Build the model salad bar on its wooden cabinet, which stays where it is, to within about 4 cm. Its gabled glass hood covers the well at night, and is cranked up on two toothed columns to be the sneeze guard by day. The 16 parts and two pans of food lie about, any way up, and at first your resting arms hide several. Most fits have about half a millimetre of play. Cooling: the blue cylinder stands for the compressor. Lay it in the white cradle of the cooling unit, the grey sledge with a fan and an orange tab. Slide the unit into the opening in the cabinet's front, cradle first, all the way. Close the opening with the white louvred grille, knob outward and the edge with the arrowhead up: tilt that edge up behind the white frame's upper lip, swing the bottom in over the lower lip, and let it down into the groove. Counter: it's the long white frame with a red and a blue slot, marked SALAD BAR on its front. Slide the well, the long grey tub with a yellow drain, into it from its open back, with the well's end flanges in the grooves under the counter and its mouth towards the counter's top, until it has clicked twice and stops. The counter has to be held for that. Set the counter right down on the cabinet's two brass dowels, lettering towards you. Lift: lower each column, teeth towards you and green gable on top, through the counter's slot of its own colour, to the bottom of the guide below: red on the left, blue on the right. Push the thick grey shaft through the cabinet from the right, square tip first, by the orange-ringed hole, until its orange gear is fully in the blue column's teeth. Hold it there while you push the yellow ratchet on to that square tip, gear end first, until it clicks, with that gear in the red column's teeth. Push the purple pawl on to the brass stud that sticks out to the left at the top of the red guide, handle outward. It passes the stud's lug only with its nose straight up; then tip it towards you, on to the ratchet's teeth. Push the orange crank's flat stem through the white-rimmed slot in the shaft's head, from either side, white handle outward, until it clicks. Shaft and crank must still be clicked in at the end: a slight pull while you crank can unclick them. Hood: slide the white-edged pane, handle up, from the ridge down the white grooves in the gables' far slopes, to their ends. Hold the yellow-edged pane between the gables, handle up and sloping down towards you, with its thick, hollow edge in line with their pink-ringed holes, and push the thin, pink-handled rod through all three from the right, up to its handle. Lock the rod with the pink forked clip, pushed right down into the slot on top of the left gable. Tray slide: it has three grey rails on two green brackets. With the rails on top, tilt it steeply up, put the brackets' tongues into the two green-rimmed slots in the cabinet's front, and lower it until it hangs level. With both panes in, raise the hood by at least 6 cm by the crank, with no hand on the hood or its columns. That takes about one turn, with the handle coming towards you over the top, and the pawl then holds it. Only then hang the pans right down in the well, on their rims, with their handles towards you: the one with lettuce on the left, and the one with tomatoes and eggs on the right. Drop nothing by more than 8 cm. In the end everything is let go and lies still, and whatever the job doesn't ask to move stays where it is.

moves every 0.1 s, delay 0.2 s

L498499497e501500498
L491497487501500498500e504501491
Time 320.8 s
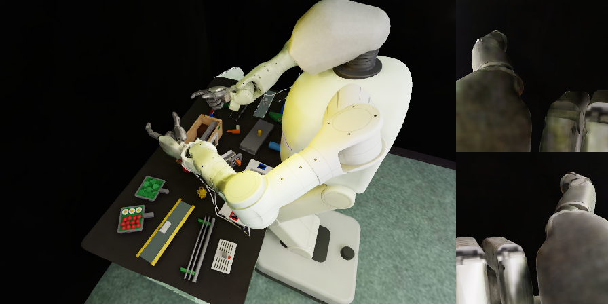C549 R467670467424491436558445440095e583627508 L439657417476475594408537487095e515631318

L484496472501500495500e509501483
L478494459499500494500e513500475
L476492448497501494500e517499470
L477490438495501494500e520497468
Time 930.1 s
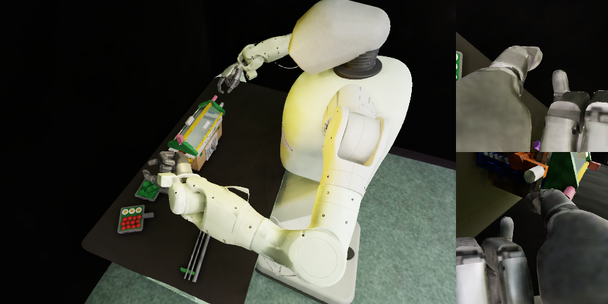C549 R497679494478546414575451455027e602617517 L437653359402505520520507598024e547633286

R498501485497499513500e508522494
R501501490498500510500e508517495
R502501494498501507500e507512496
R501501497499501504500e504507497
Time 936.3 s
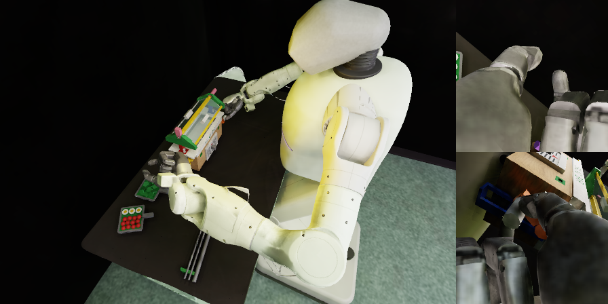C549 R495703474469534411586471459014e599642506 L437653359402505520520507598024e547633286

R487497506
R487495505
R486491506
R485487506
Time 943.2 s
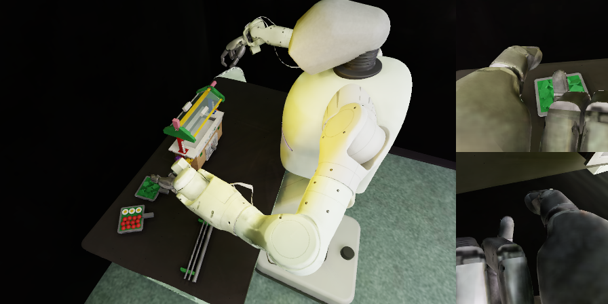C549 R500666536470577444572480434026e608627515 L436676365410498543521585548024e535626290

L493505489474509515500e492489502
L492504488474509516500e493488502
L492501487474510517500e493488501
L493499486473511517500e495487500
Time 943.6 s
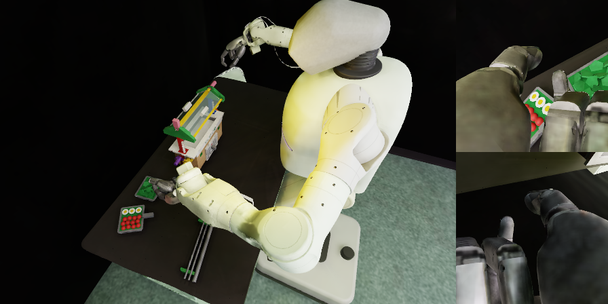C549 R500666536470577444572480434026e608627515 L433679360417498556504600508024e532622291

L494498485473511517500e496487500
L494496485473511517500e496486500
L495495485474512517500e497486499
L496494485474513517500e498486499
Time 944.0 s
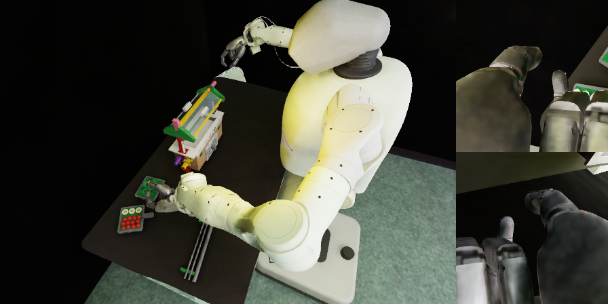C549 R500666536470577444572480434026e608627515 L431679355427504569477592470024e530616291

L499495484474514516500e499487498
L501496484474514516500e500487498
L502497484475514515500e501487498
L504498485475515514500e502487497
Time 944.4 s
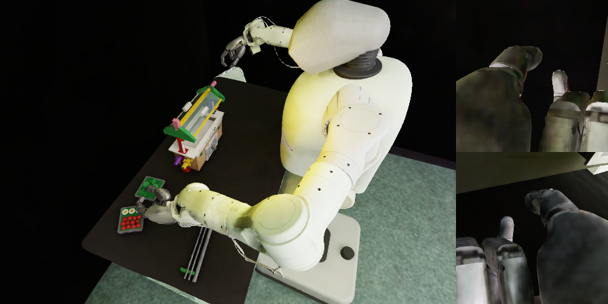C549 R500666536470577444572480434026e608627515 L430678348440518578447565445024e529611291

L507500484475515513500e503488497
L510502483476515512500e504488496
L512504483477516510500e504489496
L513506482478516509500e505490496
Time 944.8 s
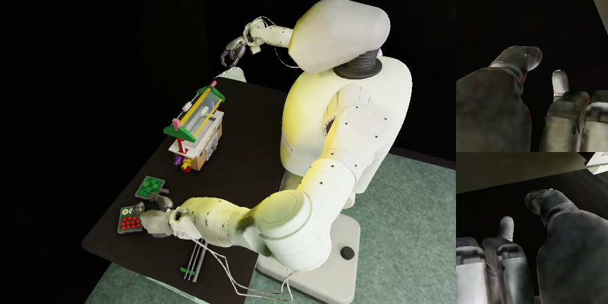C549 R500666536470577444572480434026e608627515 L433678341453537580424530442024e530605290

L515508481479515508500e505491496
L518511480479515507500e505491496
L519512480480515506500e506492496
L520513479481515504500e506493496
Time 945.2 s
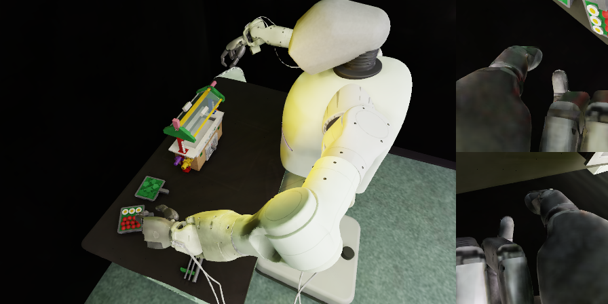C549 R500666536470577444572480434026e608627515 L439681334466559574410502457024e532601288

L521514478482515503500e506493496
L522515478483514502500e506494496
L523515478485513501500e507495496
L524514478486513500500e507495496
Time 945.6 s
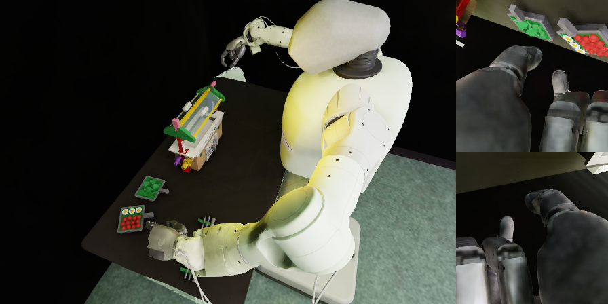C549 R500666536470577444572480434026e608627515 L448687325478577560403487481024e534598287

L524514478486512499500e506496496
L523514479487511499500e506497497
L521513481489510499500e505498497
L520512482491510499500e504498497
